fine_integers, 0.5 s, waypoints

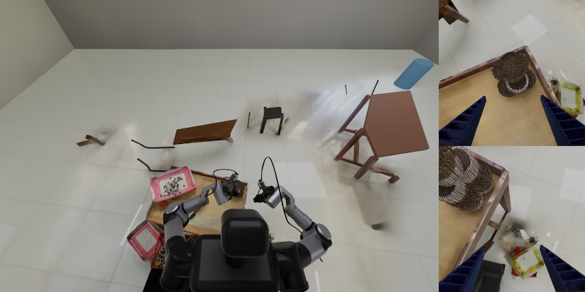R 404 -245 151, 39 11 -91, 26 -97 0, 83. L 454 -43 212, 50 -37 -79, -61 -79 -1, 83. Camera -54 62 1333, 62 -1 -79, -1 -100 1
40398,-24544,15119,-29910,-3888,-6395,8264,45397,-4282,21219,26420,-8987,9192,8338

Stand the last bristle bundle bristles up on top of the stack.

done
